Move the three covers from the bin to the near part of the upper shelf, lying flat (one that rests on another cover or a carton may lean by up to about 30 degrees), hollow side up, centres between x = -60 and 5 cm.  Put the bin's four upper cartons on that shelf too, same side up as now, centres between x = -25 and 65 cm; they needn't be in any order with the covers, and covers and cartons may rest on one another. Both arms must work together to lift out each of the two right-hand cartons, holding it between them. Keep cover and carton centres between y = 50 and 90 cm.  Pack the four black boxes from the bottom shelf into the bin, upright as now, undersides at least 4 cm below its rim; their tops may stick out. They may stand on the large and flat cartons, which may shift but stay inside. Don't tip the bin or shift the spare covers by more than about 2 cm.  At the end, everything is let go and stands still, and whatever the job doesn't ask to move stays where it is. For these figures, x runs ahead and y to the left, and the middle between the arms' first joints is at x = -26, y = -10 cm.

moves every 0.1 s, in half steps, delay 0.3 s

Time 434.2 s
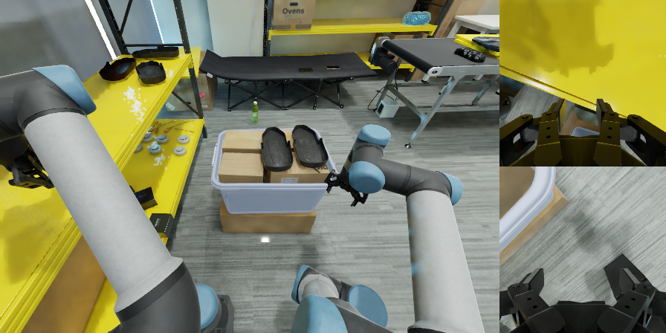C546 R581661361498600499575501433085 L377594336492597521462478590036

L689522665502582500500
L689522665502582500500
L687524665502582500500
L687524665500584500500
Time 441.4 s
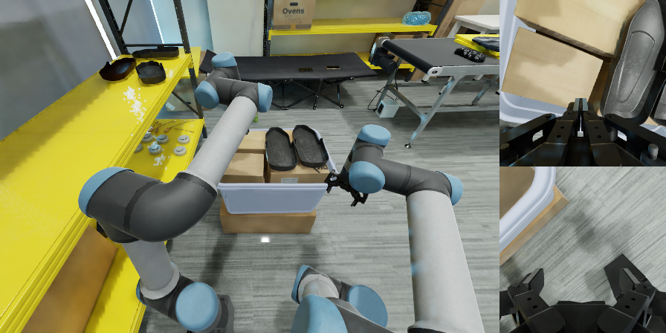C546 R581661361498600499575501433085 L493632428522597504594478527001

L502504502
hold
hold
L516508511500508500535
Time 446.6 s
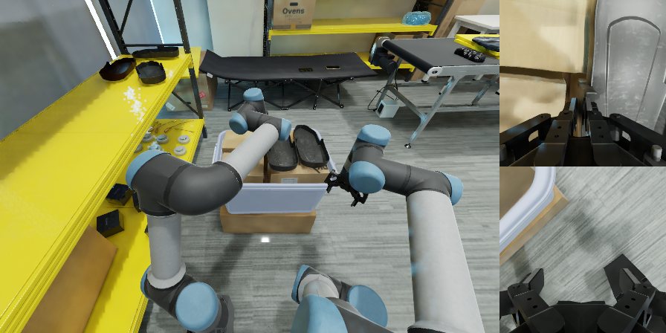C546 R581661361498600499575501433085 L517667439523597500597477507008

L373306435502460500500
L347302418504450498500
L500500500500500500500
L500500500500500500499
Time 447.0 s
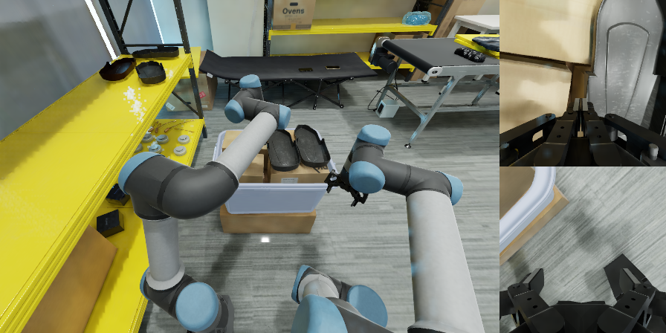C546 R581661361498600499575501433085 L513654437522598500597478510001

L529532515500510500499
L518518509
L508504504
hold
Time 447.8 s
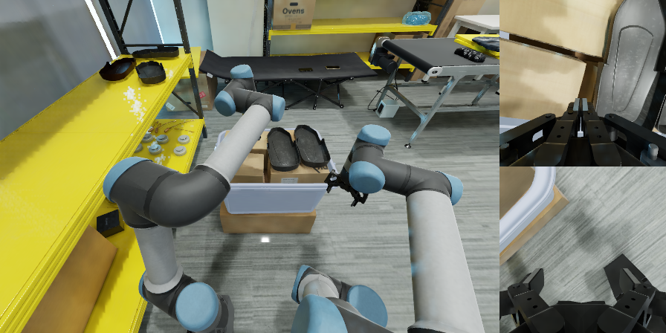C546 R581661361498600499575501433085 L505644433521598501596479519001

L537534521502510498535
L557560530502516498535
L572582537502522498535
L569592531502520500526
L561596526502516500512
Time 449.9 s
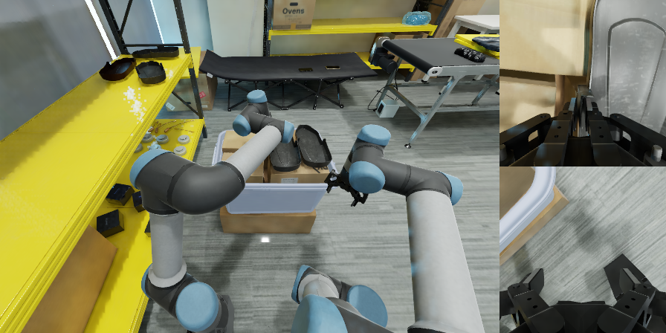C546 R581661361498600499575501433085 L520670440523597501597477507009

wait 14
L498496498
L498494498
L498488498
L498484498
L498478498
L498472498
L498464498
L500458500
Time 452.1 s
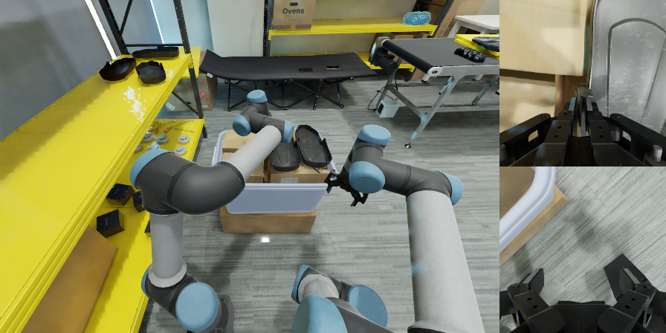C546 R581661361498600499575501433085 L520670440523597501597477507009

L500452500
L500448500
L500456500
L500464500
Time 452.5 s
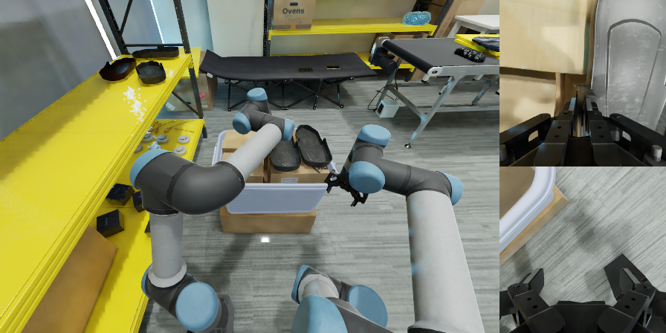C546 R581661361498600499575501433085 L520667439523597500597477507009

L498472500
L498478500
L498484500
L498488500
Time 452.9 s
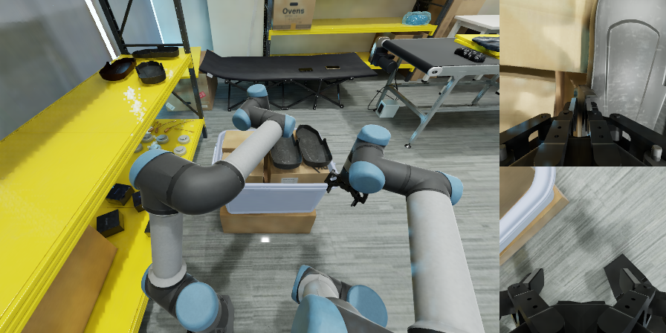C546 R581661361498600499575501433085 L520664439523597500597478507009

L500494500
hold
hold
L500506500
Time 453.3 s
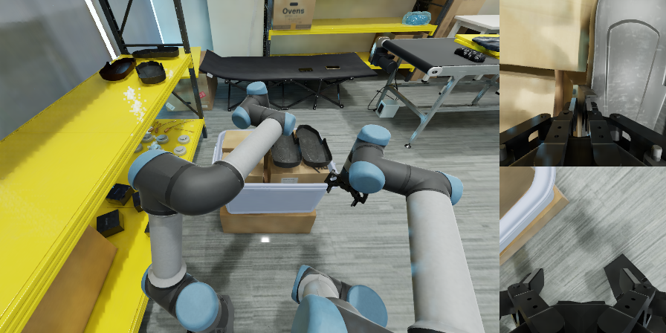C546 R581661361498600499575501433085 L520661439523597501597477507009

L500506500
L500506500
L500506500
L500506500
L500504500
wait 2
L496480498
L490458498
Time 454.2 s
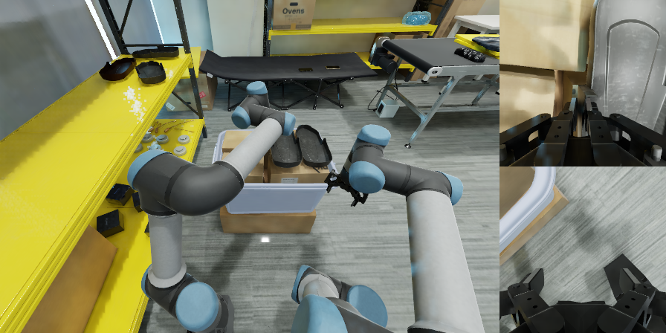C546 R581661361498600499575501433085 L520661439523597501597477507009

L470418489498492500491
L451384480500486500491
L412354457500474500491
L378336439502462500491
L349326422502454500491
L328322409502446500491
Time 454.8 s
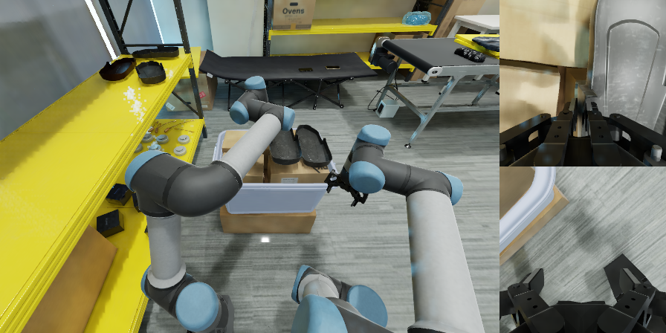C546 R581661361498600499575501433085 L518656439523597500597477508009

L318324401502442500491
L312328395500440500491
L309338387500438500491
L307348381502436500491
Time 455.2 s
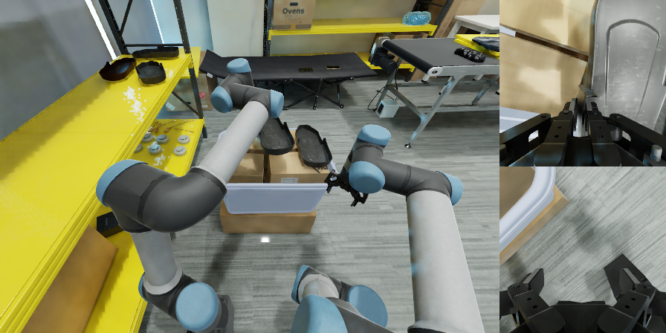C546 R581661361498600499575501433085 L501635430522597505594478526009

L307364371502434500491
L305376364502432500491
L302394356502430500491
L302410348502430500491
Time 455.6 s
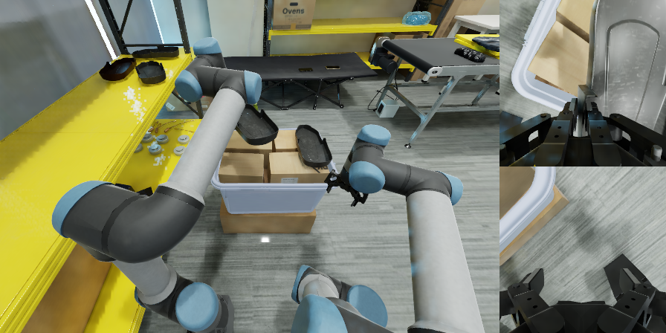C546 R581661361498600499575501433085 L478616418520598510584478549009

L299430338500426500491
L299444330500424500491
L297458324500422500491
L297468318500422500491
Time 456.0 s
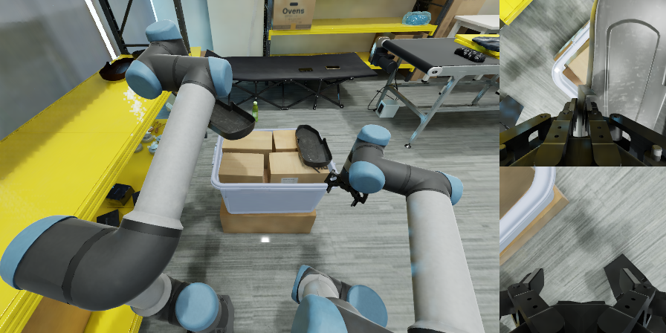C546 R581661361498600499575501433085 L458604404516597515569478569009

L297474316500422500491
L299476314500420500491
L298478312500420500491
L298478312500420500491
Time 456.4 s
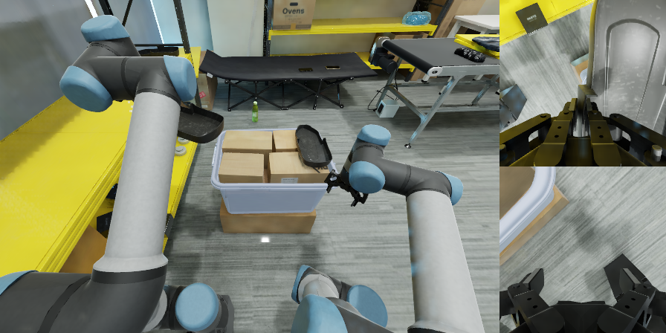C546 R581661361498600499575501433085 L430597381510597520541478589009

L302480310500420502491
L306482305500418502491
L314482301500418502491
L320484297502416502491
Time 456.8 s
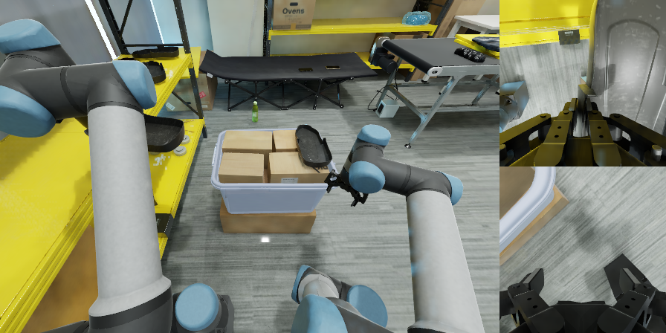C546 R581661361498600499575501433085 L405595360503597522509478597009

L330486291502414500491
L338490286502414500491
L349492280500412500491
L359496275500410500491
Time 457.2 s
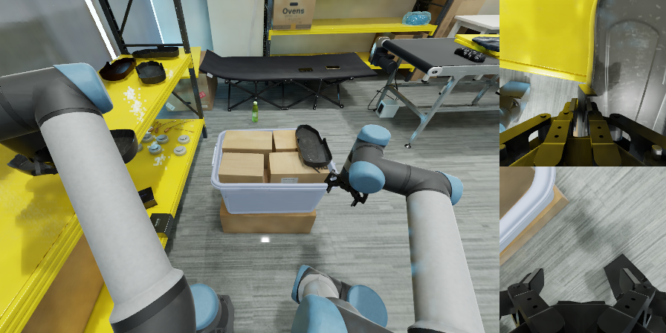C546 R581661361498600499575501433085 L382593337495598522476478595009

L371500267500408500491
L382504258500406502491
L394508250500402502491
L404512244500402502491
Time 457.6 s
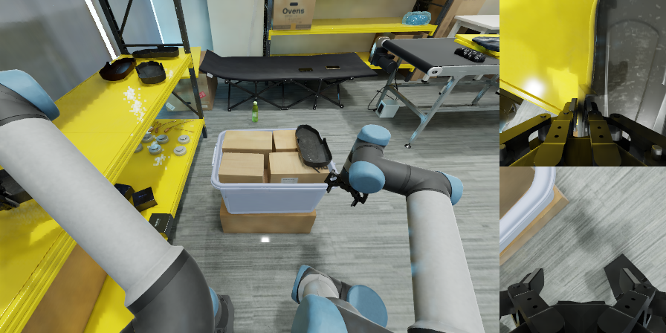C546 R581661361498600499575501433085 L363593311488598518444478580009

L414514245502402502491
L420514249502404502491
L431520279502416502491
L440524306500426502491
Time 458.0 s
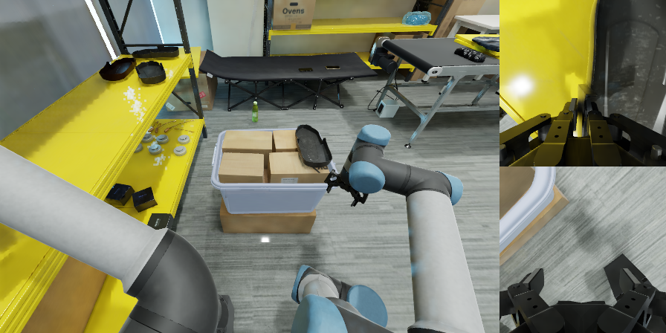C546 R581661361498600499575501433085 L349594282481598512417478551009

L454536352500444502491
L464544389500458500491
L471552425500472500491
L478560449500482500491
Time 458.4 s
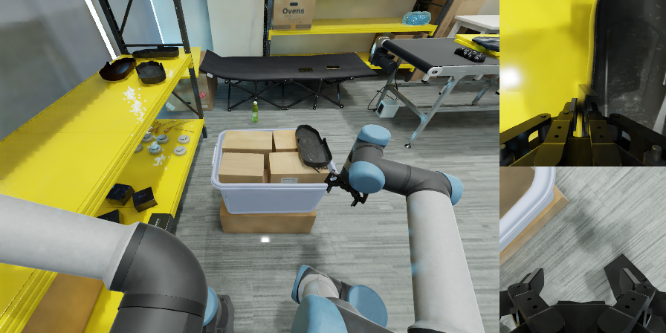C546 R581661361498600499575501433085 L341596257478597506405477522008

L481566469500488500491
L485568483500494500491
L490552490500496500527
L494534494500498500527
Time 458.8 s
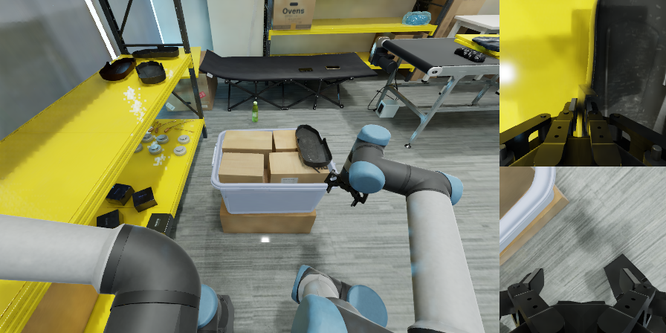C546 R581661361498600499575501433085 L336603244477597502403477505008

L498518496500498500527
L500508498500500502527
L502502498500500502521
L502498498500500502508
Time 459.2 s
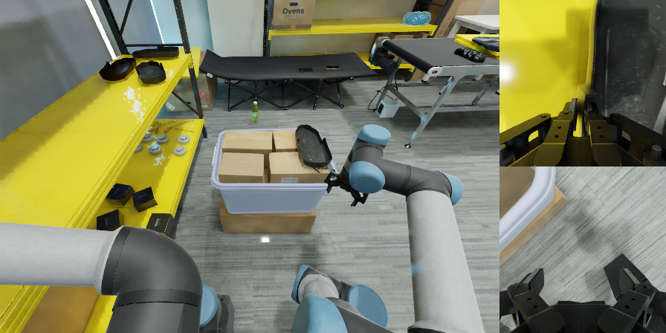C546 R581661361498600499575501433085 L335610242478597502403478503011

L502498498
hold
hold
hold
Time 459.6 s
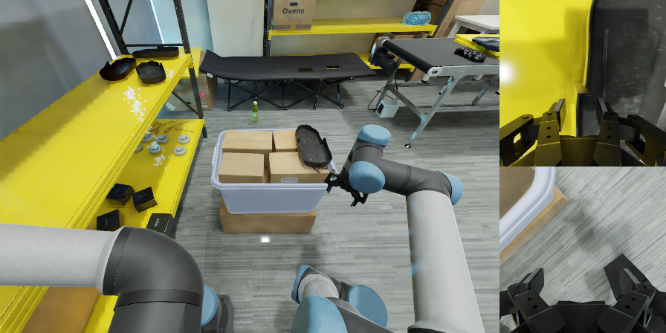C546 R581661361498600499575501433085 L334611242477597501403477503035

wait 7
L506476500
L510454500
L522416511500504500500
L533386521500506500500
L545390566500522500500
L554404610500536500500
L562434658500554498500
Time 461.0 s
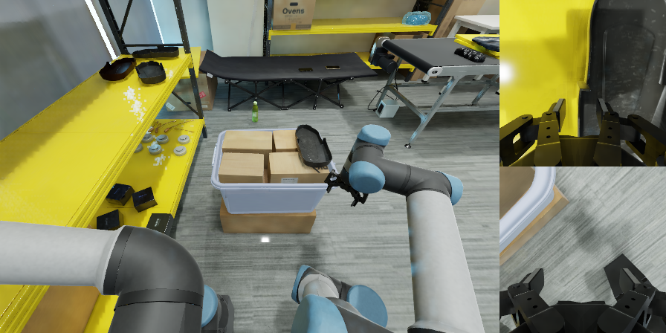C546 R581661361498600499575501433085 L336605242477597502403477503036

L570456693498566500500
L574472715498574500500
L579484727500578500500
L583492729500580500500
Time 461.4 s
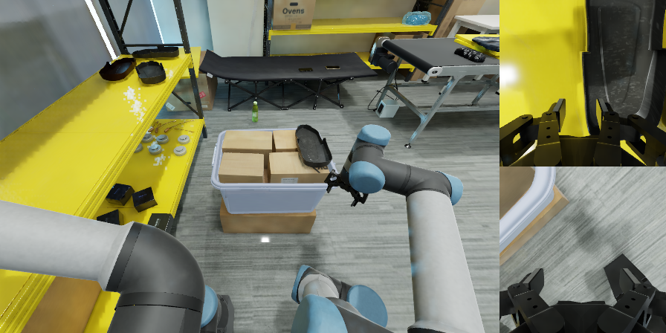C546 R581661361498600499575501433085 L341595251477597504403477512036

L589496729500580500500
L597500724500580500500
L605502720500580500500
L615506716500580500500
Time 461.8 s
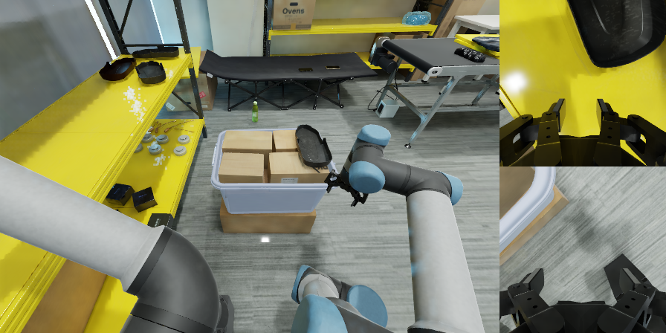C546 R581661361498600499575501433085 L351591281480597511414477545036

L622510709500582500500
L632512705498582500500
L640514701498582498500
L650516694498580498500
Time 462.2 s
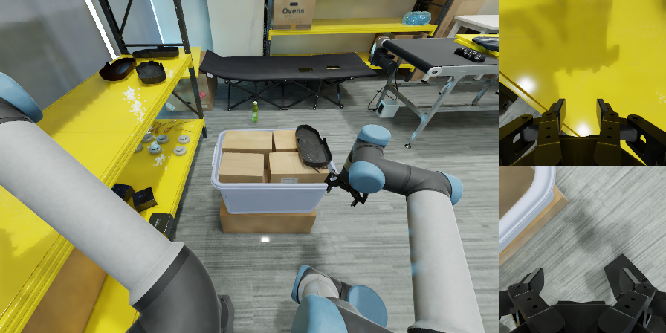C546 R581661361498600499575501433085 L361591304484597516430477568036

L656518690498580498500
L663522684500580500500
L667524682500580500500
L673524677500580500500
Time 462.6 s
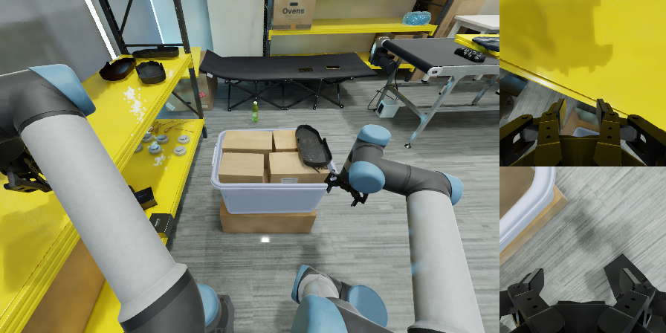C546 R581661361498600499575501433085 L376592329490597520457478587036

L675524677500580500500
L677526675500580500500
L679526677500580500500
L679528677500580500500
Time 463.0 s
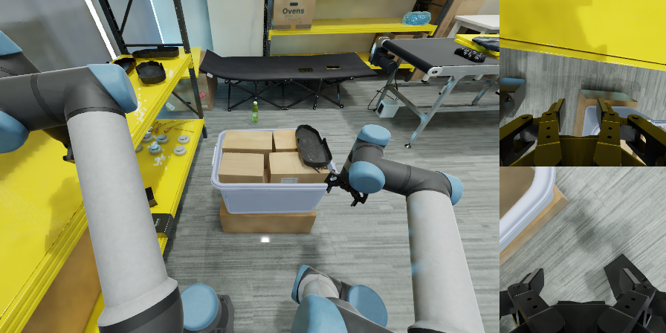C546 R581661361498600499575501433085 L398595354499598522492478597036

L679528677500580500500
L681528673500578500500
L683530671500578500500
L687532663500574500500
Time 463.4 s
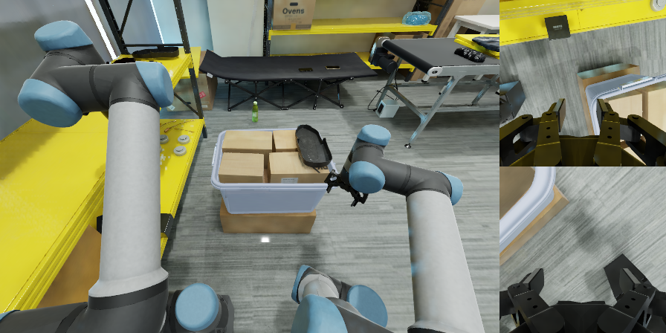C546 R581661361498600499575501433085 L419598375506598521524478594036

L690536657500572500500
L694542647500568498500
L698548638500566498500
L703554628500562498500
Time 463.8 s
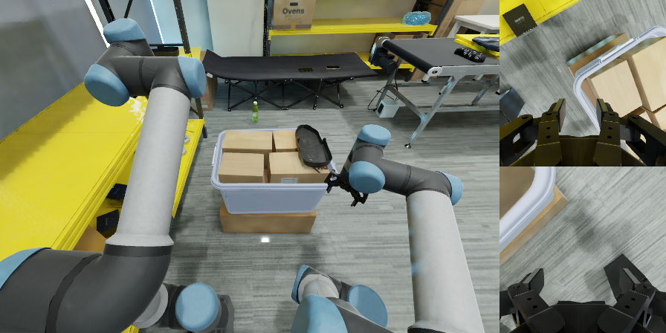C546 R581661361498600499575501433085 L440601396513598518553478582036

L707558620500560500500
L712564610500556500500
L716570602500552500500
L720576591500550500500
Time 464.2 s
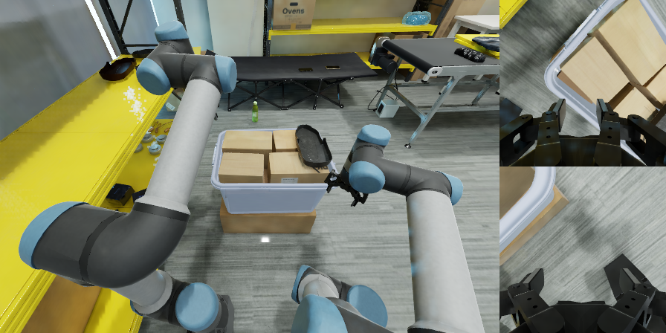C546 R581661361498600499575501433085 L460606411517598514571478567036

L724580585500546500500
L725582579500546500500
L727582577500544500500
L727584575500544500500
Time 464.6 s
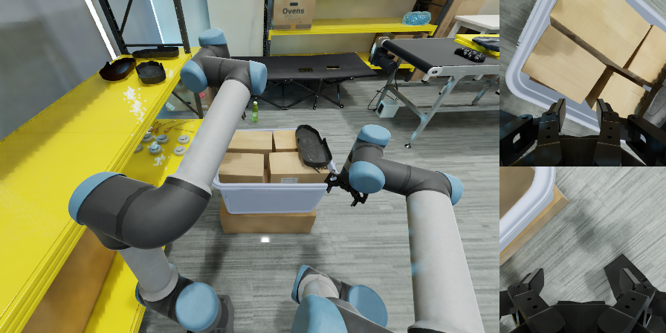C546 R581661361498600499575501433085 L488615425520598509586478546036

L729584575500544498500
L717582572500542498500
L705578566500538498500
L672566555502532500500
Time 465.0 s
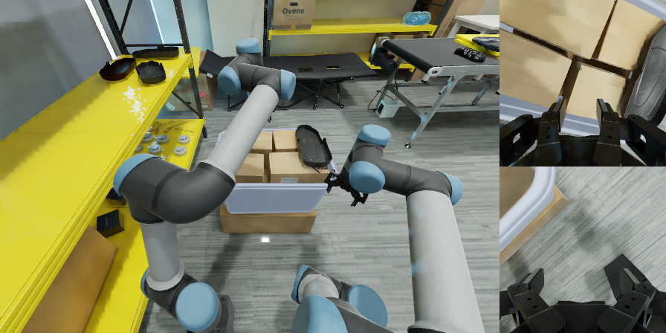C546 R581661361498600499575501433085 L515624434521598505593478530036

L644556546500526500500
L599540530500518500500
L563526520500512500500
L536516511500508500500
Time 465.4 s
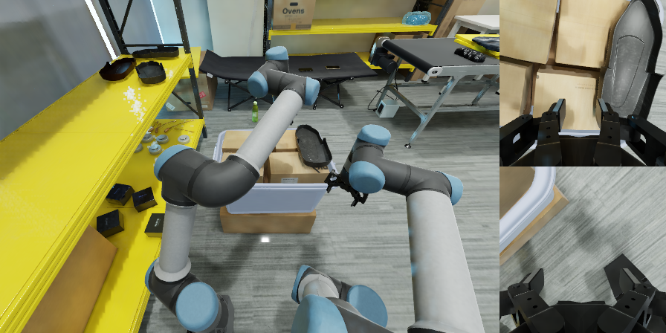C546 R581661361498600499575501433085 L539633443522597502596478515036

L520510505
L512506504
L508506502
L504504500
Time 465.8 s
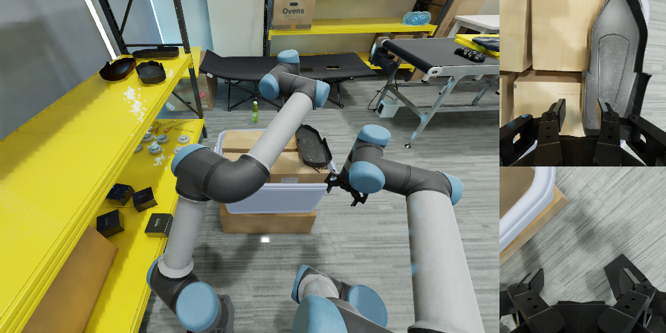C546 R581661361498600499575501433085 L548636445522597500597478509036

L502504500
hold
hold
hold
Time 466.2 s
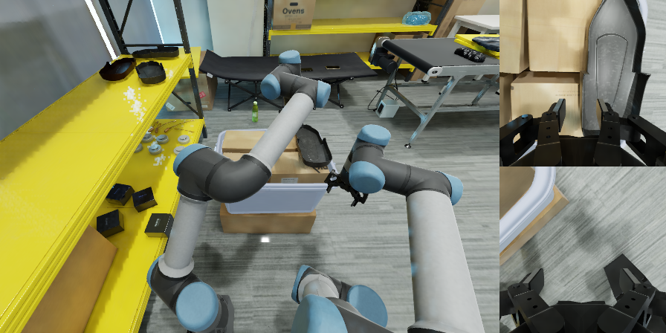C546 R581661361498600499575501433085 L549637446522597500597478508036

L504520500
L510540500
L522576497
L530604495500502500500
L536620495
L536626495502504500500
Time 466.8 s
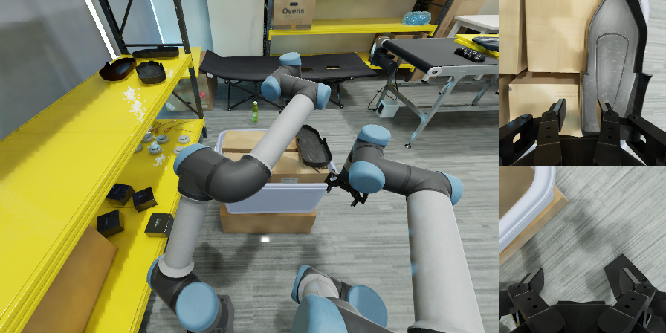C546 R581661361498600499575501433085 L550640446522598500597478508036

L532614495
L526602495
L522588497
L518578497
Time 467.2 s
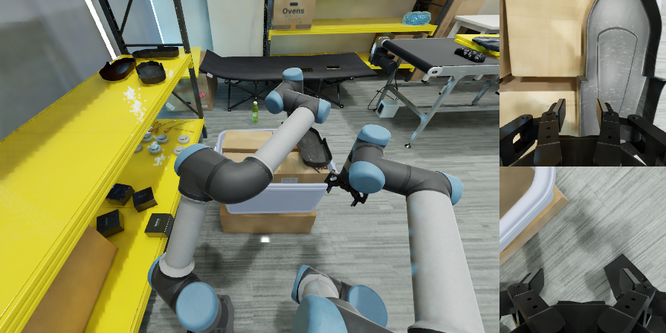C546 R581661361498600499575501433085 L554654446522598499597478507036

L512558500500500500464
L508538500500500500464
L504522500500500500464
L500512500
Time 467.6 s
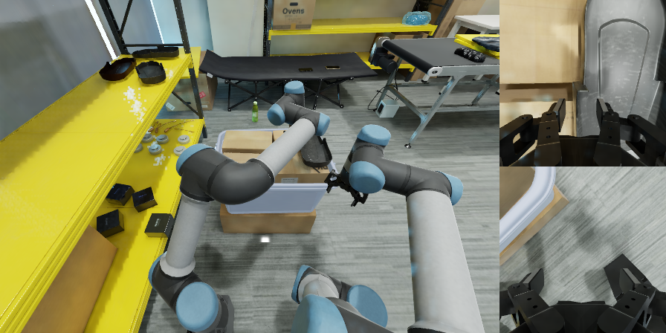C546 R581661361498600499575501433085 L557665445522597500597478505036

L500506500500500500473
L500504500500500500487
L498504500500500500492
L498502500500500500492
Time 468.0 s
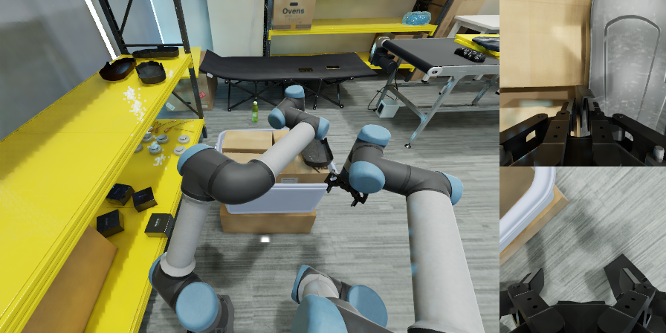C546 R581661361498600499575501433085 L558669445522597500597478505011

L498502500500500500492
hold
hold
hold
